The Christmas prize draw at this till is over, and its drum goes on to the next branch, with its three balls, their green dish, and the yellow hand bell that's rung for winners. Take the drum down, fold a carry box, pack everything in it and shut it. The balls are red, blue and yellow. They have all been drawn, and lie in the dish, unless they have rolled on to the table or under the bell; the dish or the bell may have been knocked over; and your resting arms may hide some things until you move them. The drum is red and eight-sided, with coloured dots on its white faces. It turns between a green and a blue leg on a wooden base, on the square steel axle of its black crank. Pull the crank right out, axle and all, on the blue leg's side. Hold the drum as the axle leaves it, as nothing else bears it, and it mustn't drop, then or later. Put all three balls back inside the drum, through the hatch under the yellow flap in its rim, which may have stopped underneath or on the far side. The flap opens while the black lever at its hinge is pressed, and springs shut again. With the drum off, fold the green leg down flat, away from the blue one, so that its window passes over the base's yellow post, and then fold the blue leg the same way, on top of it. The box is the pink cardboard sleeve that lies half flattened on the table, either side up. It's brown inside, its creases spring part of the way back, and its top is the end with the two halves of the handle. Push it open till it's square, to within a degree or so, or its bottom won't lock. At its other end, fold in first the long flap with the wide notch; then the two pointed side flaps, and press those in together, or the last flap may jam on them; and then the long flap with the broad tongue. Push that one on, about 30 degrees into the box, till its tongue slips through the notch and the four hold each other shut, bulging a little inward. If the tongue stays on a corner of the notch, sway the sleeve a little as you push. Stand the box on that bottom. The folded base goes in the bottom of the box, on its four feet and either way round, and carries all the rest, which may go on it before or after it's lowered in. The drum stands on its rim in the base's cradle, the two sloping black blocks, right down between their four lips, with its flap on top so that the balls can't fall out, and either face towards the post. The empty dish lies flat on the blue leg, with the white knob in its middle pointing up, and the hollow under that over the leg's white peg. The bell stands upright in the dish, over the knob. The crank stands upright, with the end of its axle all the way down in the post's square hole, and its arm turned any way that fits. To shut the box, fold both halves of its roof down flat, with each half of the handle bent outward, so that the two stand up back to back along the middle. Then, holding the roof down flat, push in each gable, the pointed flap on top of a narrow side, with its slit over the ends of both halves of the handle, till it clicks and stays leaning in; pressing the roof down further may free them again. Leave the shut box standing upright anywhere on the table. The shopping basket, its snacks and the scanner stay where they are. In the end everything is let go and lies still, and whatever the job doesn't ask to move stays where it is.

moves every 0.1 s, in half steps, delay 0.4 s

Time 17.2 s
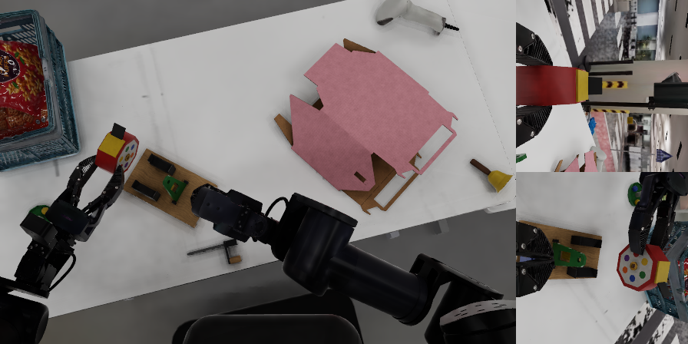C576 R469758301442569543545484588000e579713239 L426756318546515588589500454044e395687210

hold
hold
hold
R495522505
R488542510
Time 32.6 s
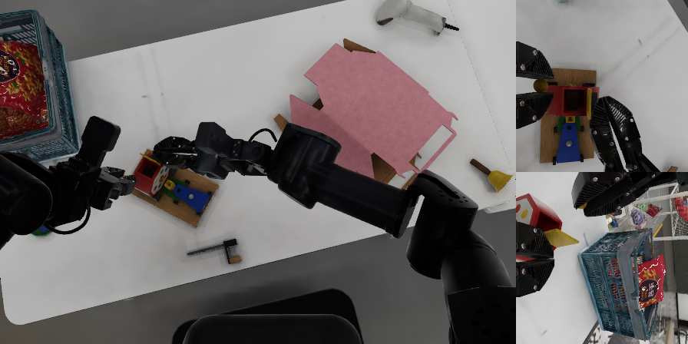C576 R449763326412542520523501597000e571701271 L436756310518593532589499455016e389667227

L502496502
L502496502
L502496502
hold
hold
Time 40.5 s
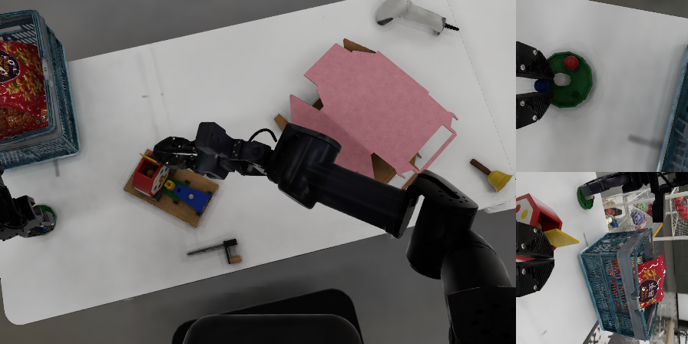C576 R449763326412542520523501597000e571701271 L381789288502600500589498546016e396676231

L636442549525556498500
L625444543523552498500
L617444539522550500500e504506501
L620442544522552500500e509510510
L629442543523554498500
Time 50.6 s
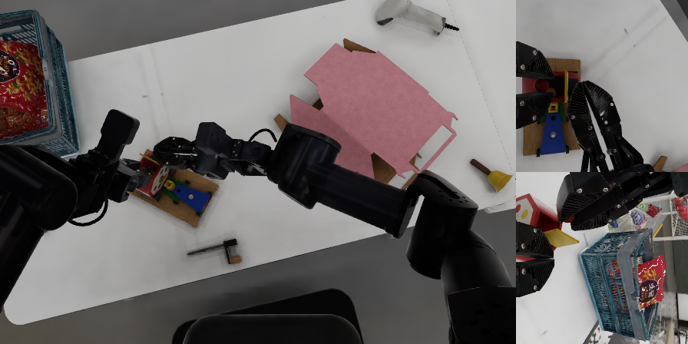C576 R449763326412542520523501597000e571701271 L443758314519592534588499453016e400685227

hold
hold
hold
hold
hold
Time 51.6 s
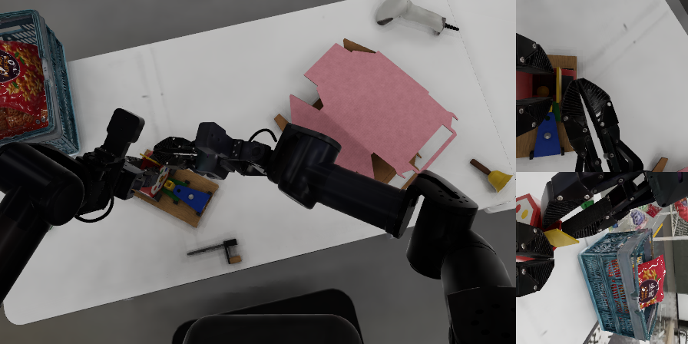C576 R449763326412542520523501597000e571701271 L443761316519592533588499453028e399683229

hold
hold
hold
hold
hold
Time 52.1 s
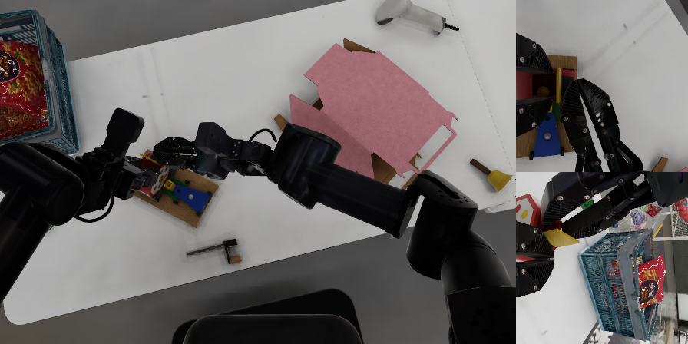C576 R449763326412542520523501597000e571701271 L443761316519592533589499453028e399683229

hold
L495482491
L489464480
L479444468500500502508
L475436457500500502508
L435478465495502505506e458450475
L400528469487502508500e460442483
L379554470482500513500
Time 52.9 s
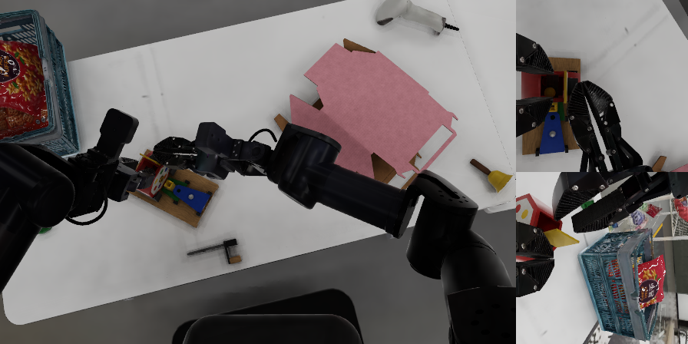C576 R449763326412542520523501597000e571701271 L441756313519593533589498454029e397681227

L385556471482500511500
R500484502 L383558471482500509500
R500466502 L379558470480500511500
R497444504 L382558468480500511500
R496428512 L385558471482500511500
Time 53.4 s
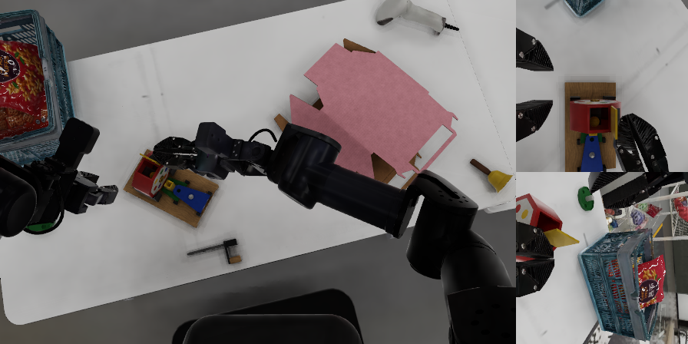C576 R449763326412542520523501597000e572700271 L421757304514596524588499453035e389671223

R510420512 L389556470482500511500
R525420510 L393554472482500509500
R564422502 L422538481489500506500
R596422493 L450524486493498507500
R623452490 L481510495
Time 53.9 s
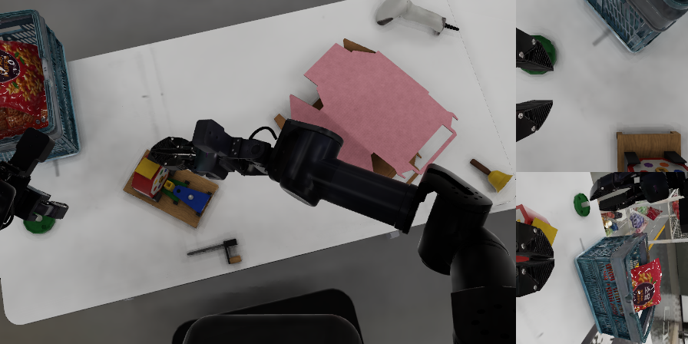C576 R449756324412544519522503597000e578698272 L391771297506600508588498453035e388668225

R628474485 L496504499
R634488484
R632488485
R626488486e584446447
R624488488e573444449
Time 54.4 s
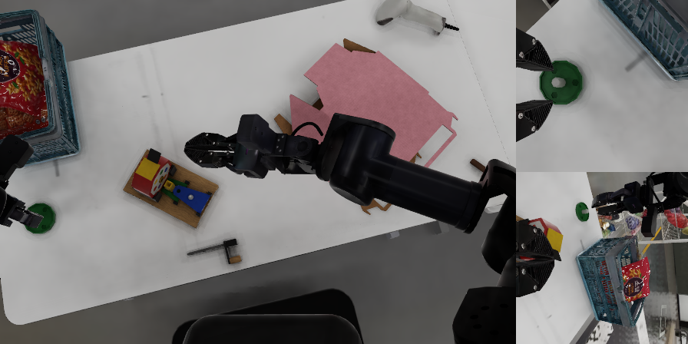C576 R468743321412543519522502597000e598691271 L377778294501600500589499454035e390669229

R588488496
R554490503
R519486505
R507488509
R498486512
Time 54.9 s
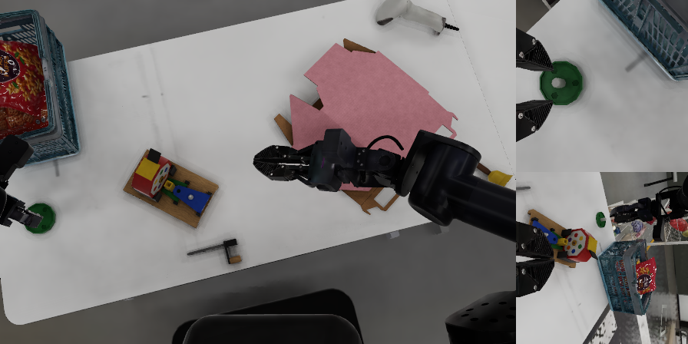C576 R504743314412543519522503597000e622677258 L377778294501600500589499453035e390669229

R498486514
R498488514
R498488514
R498490510
R499494506
R499496504
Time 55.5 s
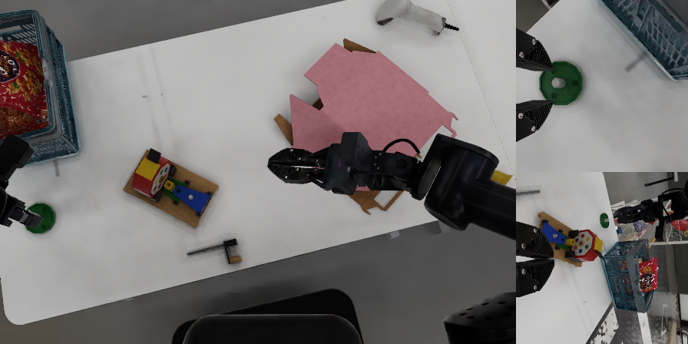C576 R509743313412543519522503597000e625674256 L377778294501600500588499453035e390669229

hold
hold
hold
hold
L499518504
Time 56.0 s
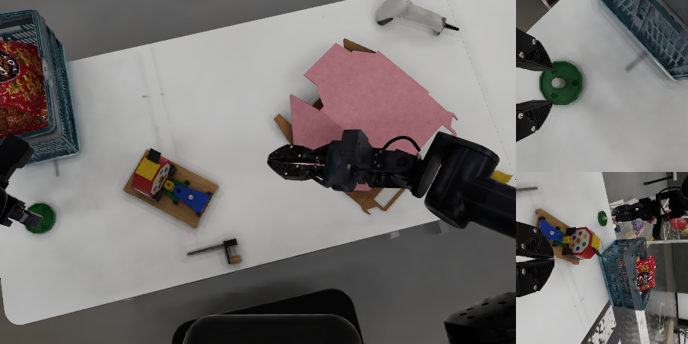C576 R509742315412543520523502597000e625674256 L377778294501600500588499453035e391669229

L497538506
L498548500
L494548497
L496542497
L497536495
L495520495500500500465
L497506495500500500465
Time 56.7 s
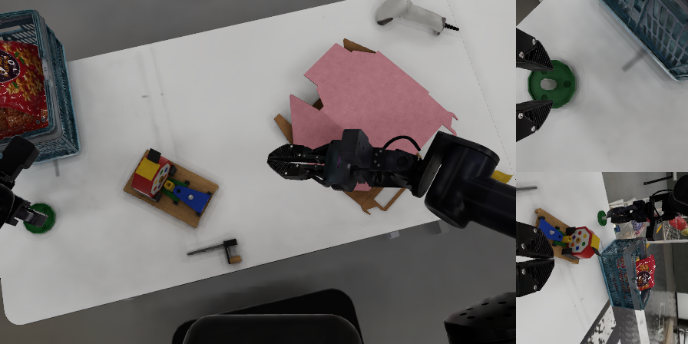C576 R509741315412542520523502597000e625674256 L377785295501600501588499453035e394672231

L498500498500500500475
L498500498498500500486
L498500498498500500486
L498500498500500500486
hold
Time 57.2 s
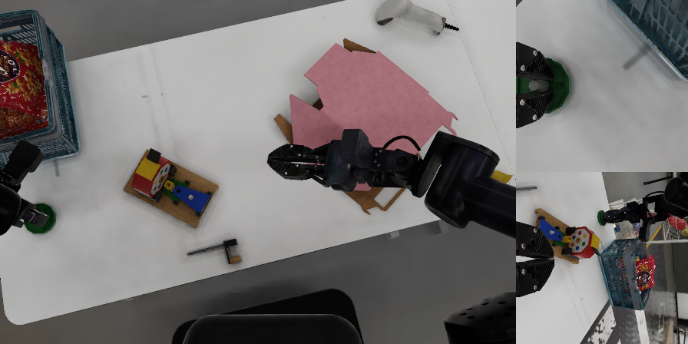C576 R509741315412542520523502597000e625674256 L377790295502600501588499453015e397675233

hold
hold
hold
L502476500
L502452500
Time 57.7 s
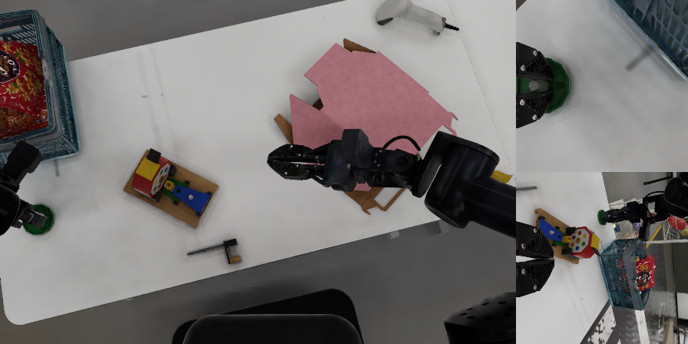C576 R509741315412542520523502597000e625674256 L376790295501600500588499453015e396675233

L497414506
L501390506
L506376511
L513374510
L542400515
L568428515
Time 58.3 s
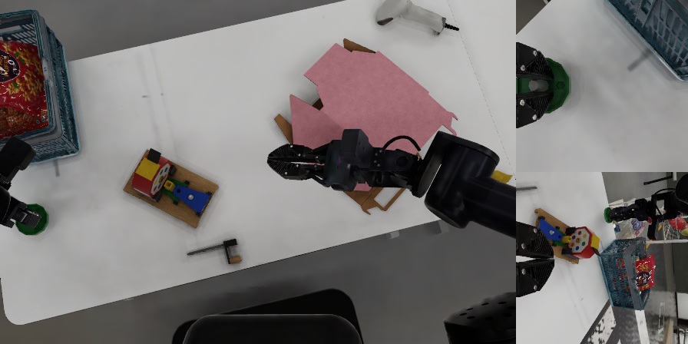C576 R509741315412542520523502597000e625674256 L376779293502600499588498453015e392669230

L607464517
L624482522
L638496521
L635498520
L630496521
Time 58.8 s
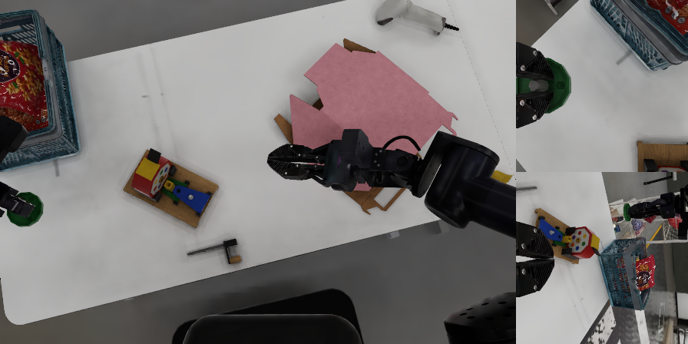C576 R509741315412542520523502597000e625674256 L383756295502600499588498453015e386659226

L622492524
L626494523
L624498520
L623502518
L625504518e558494556
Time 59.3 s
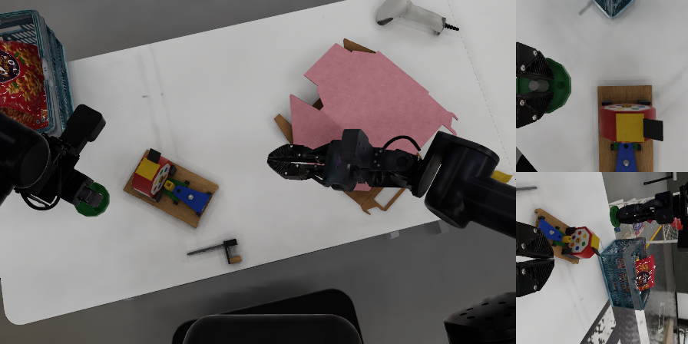C576 R509741315412542520523502597000e625674256 L421754300502600500588498452015e396665240

L603526515e553492547
L576542517
L541578507
L520604501
L499588494
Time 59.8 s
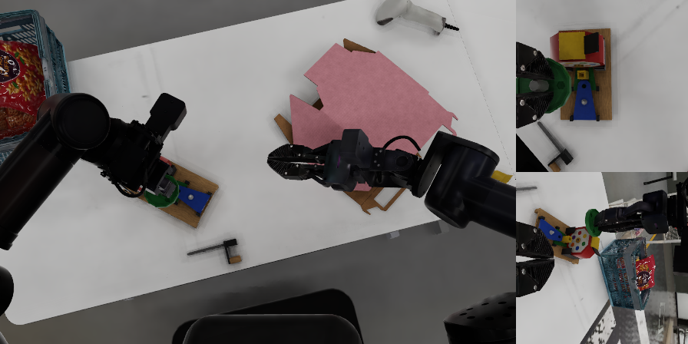C576 R509741315412542520523502597000e625674256 L455754304503600500588497452015e410669254

L501560494e515506505
L496528501e505494507
L491508503
L493498505
L495498505
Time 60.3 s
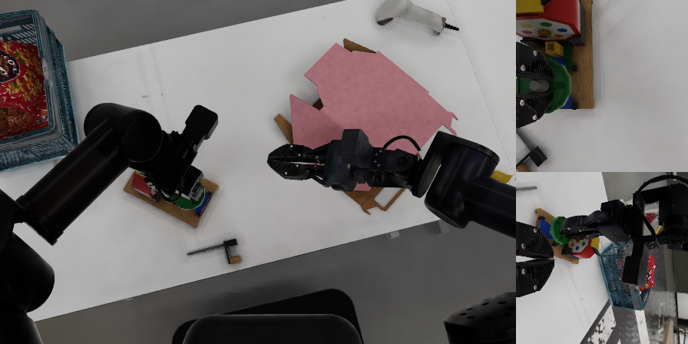C576 R509741315412542520523502597000e625674256 L464772306502600500588498452015e421675257

L495498503
L495498503
L496500501
L498500502
hold
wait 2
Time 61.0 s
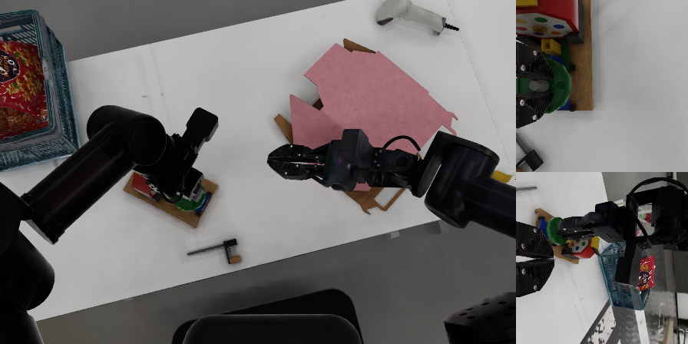C576 R509741315412542520523502597000e625674256 L464775306502600500588498452015e421674258

L498506502
L498512502
L500514502
L502510498
L501512496
L503516496
L503518496
L503514496e505496505
L501514496e503494505
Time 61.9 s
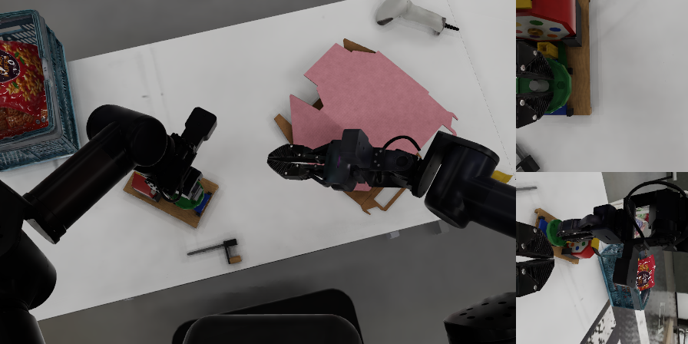C576 R509741315412542520523502597000e625674256 L463777307502600501588499453015e422674259

L500514498
L500514500
L498510500
L500500500
hold
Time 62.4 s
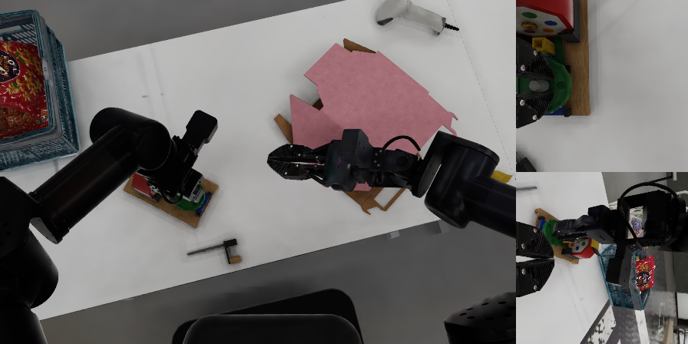C576 R509741315412542520523502597000e625674256 L464780306502600500588498453015e423674259

hold
hold
hold
R526500502497504491528 L500502500500500500516
R550500504492506485528 L500502500500500500516
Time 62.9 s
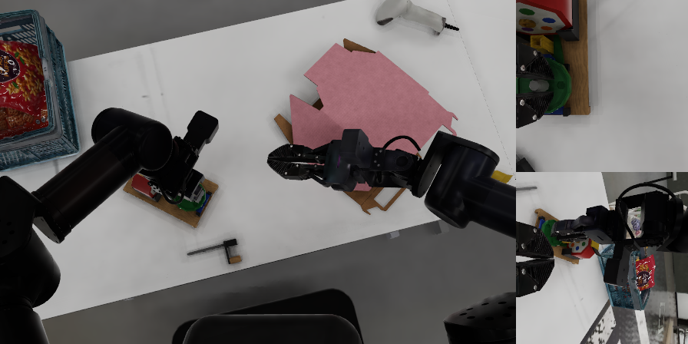C576 R509741315412542520523502597000e626673256 L464781307502600500588498453015e424674259

R596496510484508471522 L500500498500500500514
R626494512480512462509 L503500496498500498506
R641490517481514456500 L503478496
R638492512479512456500 L498456500
R637494514479512458500 L489424502
R639494519480514458500 L482406499
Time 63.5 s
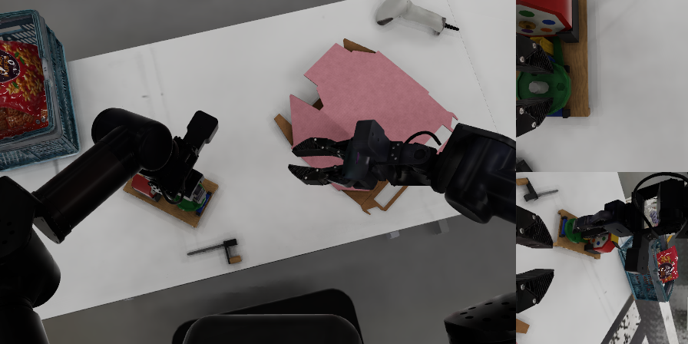C576 R523742316421558520529507595026e630662255 L464781307502600500588499453029e423674259

R641496519480514458500 L456386497
R644494522479516456500 L441372490
R642496523479516456500 L425396490
R634496524480514460500 L423428485e438440468
R624512520482514463500 L401466472e437454453
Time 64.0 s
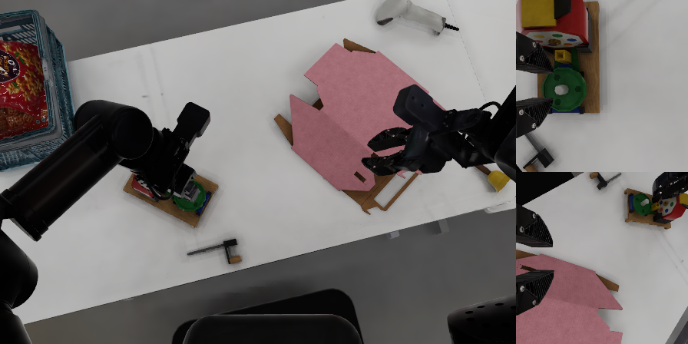C576 R560742318452587512544511589027e635645254 L460766305502600499588497453030e416668257

R617528517483514465500 L377488470
R604562507481514468500 L378502466
R605586505481514468500e464570535 L398504467
R599608500481512470500 L431504477e468474460
R596618497482512473500 L458504483e481470479
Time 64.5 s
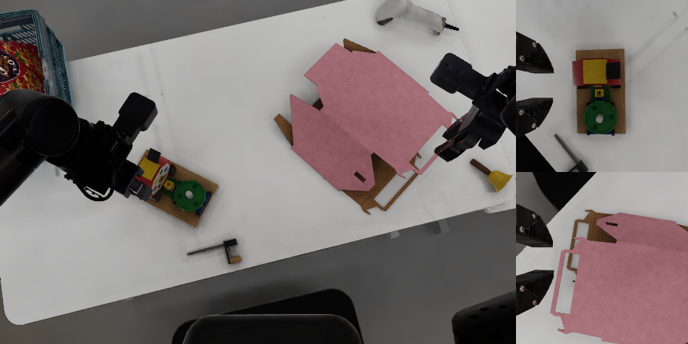C576 R596743323490599499558507581027e632650259 L437747300502600500588498453030e399655249

R590612496484510473500 L483500495
R583602499484510475500 L493498495
R561572500489508482500 L502498500
R543546497494506487500 Le499478504
R524518500497502493500 Le499478504
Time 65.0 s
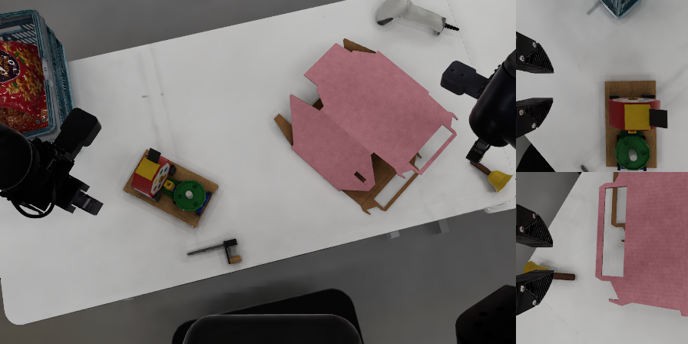C576 R622767326515598484567501574027e622666268 L417749295503600500588498453030e390651238

R507508497
hold
hold
hold
hold
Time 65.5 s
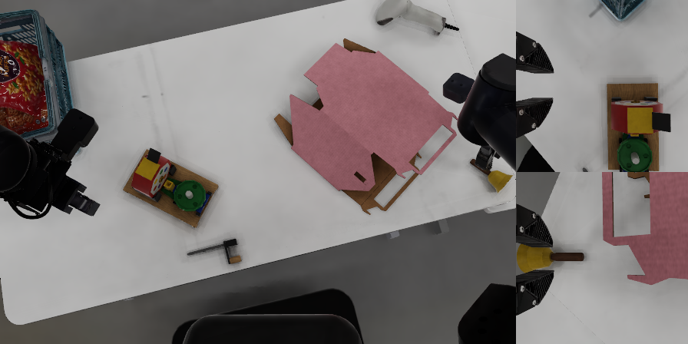C576 R633780326525594477570498571027e611676274 L417748295502600500588498453030e389648238

hold
hold
hold
hold
R501520496
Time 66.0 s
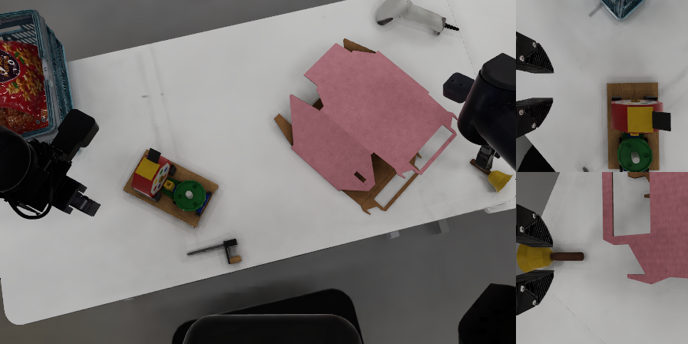C576 R633780326526594477570499571027e610676274 L417748295502600500588498453030e389648238

R499540492500502500500
R500546490
R503542492
R505534495
R503530494
R501516496500502500472
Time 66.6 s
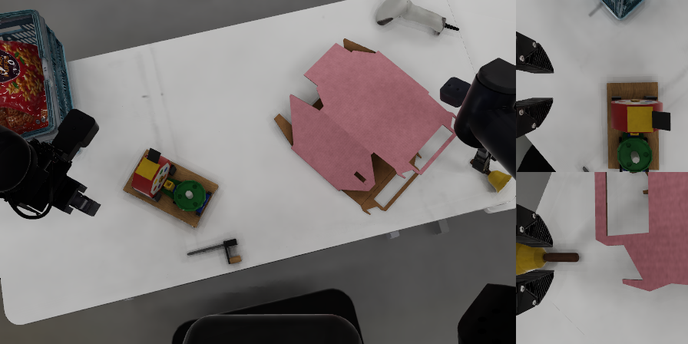C576 R633785325526594477570498572027e608679275 L417748295502600500588498453030e389648238

R500506498500502500472
R500500500500502500481
R500500500500500500488
R498500500500500502488
R498500500500500502488
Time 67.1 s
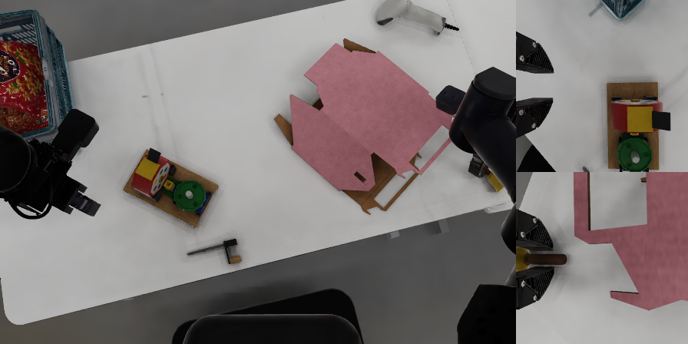C576 R633792324526594477570498571016e602683276 L417748295502600500588498453030e389648238

hold
hold
hold
hold
R500478500
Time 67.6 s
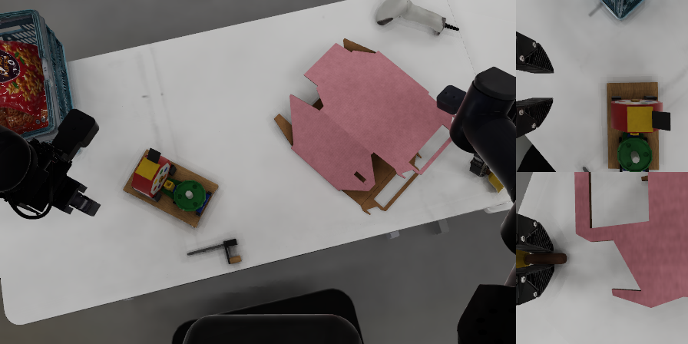C576 R634792324525594476571499571013e603682276 L417748295502600500588498453030e389648238

R500456500
R486436502506500503490
R462428500509498508490
R427426498514496514490
R401426496519496521490
R388428494522496524490
R391430494522496524490
R388440492522496524490
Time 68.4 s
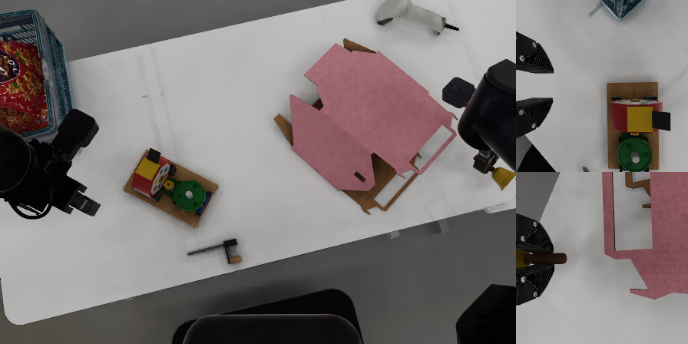C576 R629779323521596480571499570013e615675271 L417748295502600500588498453030e389648238

R390448492522498524490
R386462489522498526490
R382474489524498526490
R377488484524498528490
R377494484524498528490e491550442
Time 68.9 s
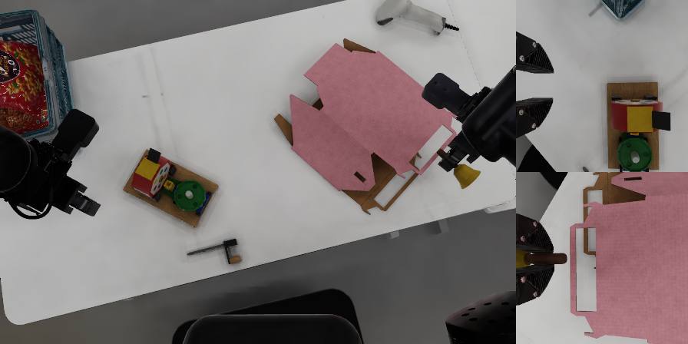C576 R601763321500600499570501571013e626669259 L417748295502600500588498453030e389648238

R375496486526498529490e487546441
R377496486526498529490
R374500479524498528490
R375500482524498528490
R372500479522498528490
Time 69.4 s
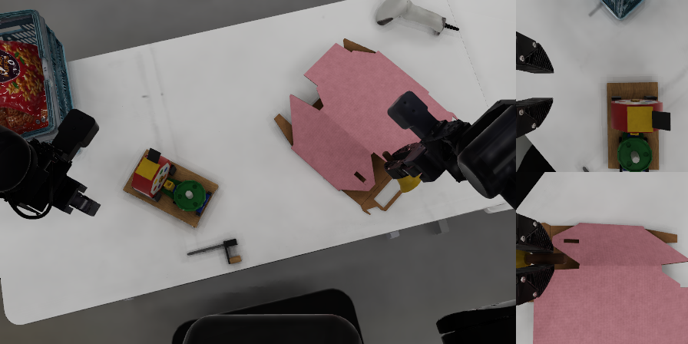C576 R569758318476595520568502573013e625680245 L417748295502600500588498453030e389648238

R372504477522498528490
R370502477522498528490
R371504473522496528490
R368506474521496530490
R367512472521498530490
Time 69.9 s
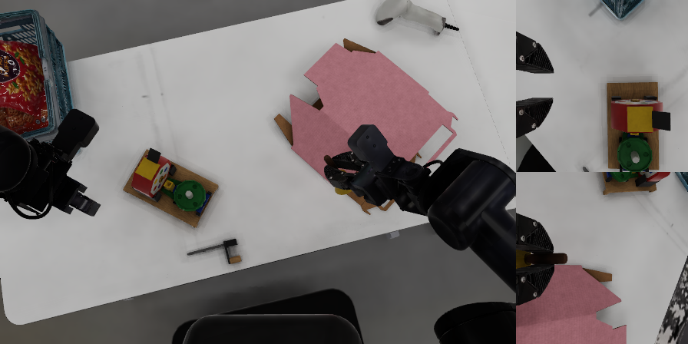C576 R537757316453579540567502574013e618692230 L417748295502600500588498453030e389648238

R369514472522498528490
R370514475522496528490
R376514480520496526490
R378518480520498524490
R380516480520498524490
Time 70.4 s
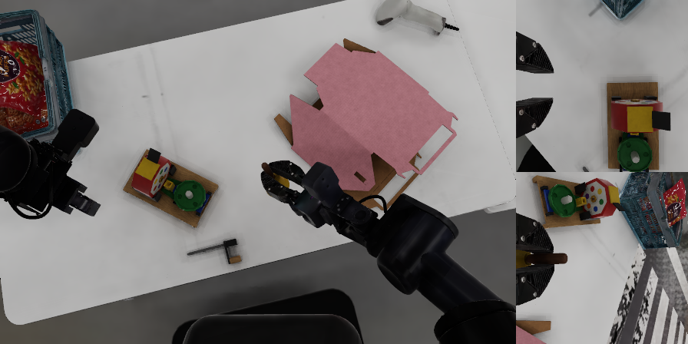C576 R504756312435552555565502576013e606702221 L417748295502600500588498453030e389648238

R384520479520498524490
R417520486514498516490
R445518491509498510490
R478510498e485504530
R490506498e502500523
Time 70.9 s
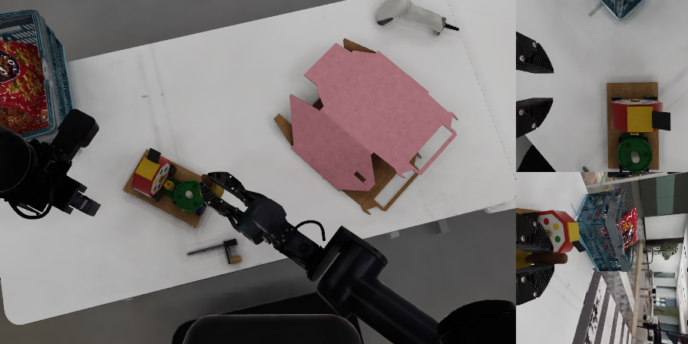C576 R473757308425522562564502577013e586712219 L417748295502600500588498453030e389648238

R496502497
R496500497
hold
hold
hold
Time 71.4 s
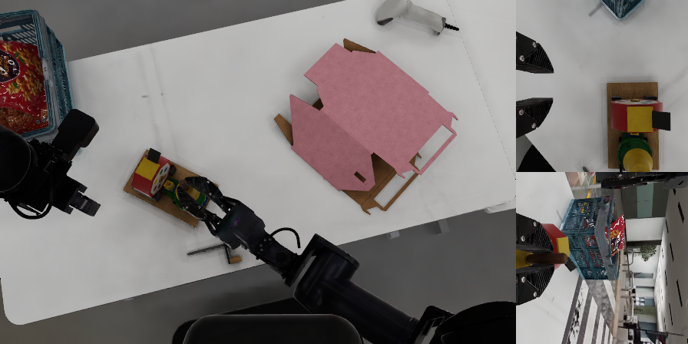C576 R464759307423513562563502577013e576715224 L417748295502600500588498453030e389648238

hold
R500506500
R500512498498500498490
R500516498
R498508498e509498522
R498510498e510498526
R498512498
R498516498
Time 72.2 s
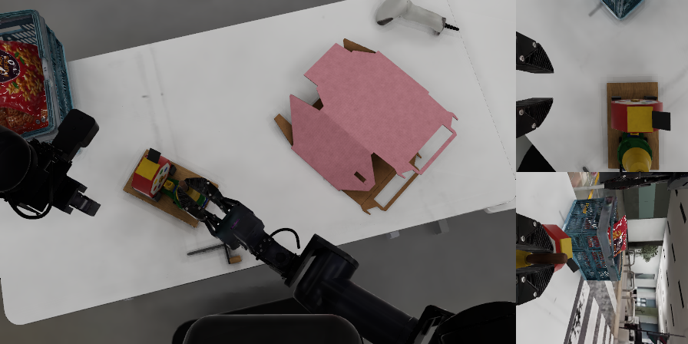C576 R464761306423514562563501578013e576715225 L417748295502600500588498453030e389648238

R500514500
R498512500
R498514498e501500520
R498516498e500498524
R498514498
